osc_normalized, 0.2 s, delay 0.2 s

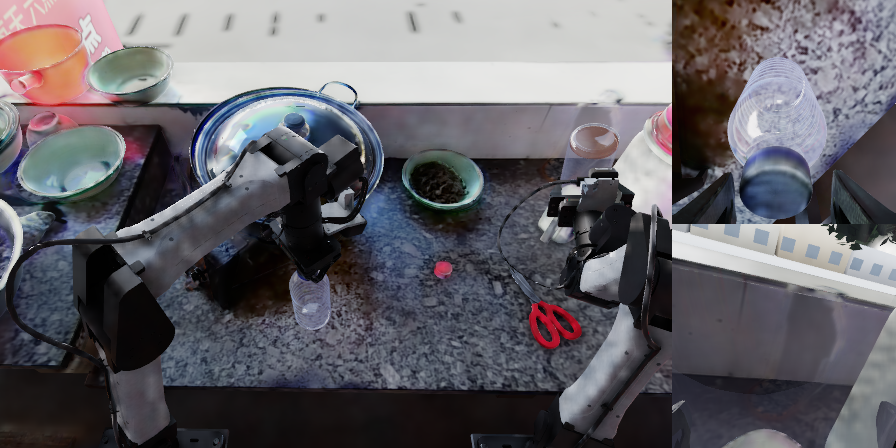R 474 -469 154, 98 -22 1, -21 -94 26, 91. L 255 69 189, 1 -2 -100, -79 -61 0, 49. Camera -116 9 791, 60 2 -80, 2 -100 -1

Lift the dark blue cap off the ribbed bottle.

[-0.002, -0.002, 0.005, -0.006, 0.005, -0.004, -0.27, 0.000, 0.000, 0.000, -0.008, -0.005, -0.005, 0.61]
